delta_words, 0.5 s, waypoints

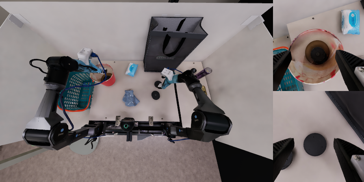R 207 616 270, -40 87 28, 60 2 80, 85. L -271 470 305, 11 87 48, 95 5 -31, 93. Camera 690, 0 96 28, 100 0 0

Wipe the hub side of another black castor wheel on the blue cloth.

R right 3 down 47 near 4 cw 12 open 1 L right 78 down 13 near 24 tipnear 3 tipright 11 open 1
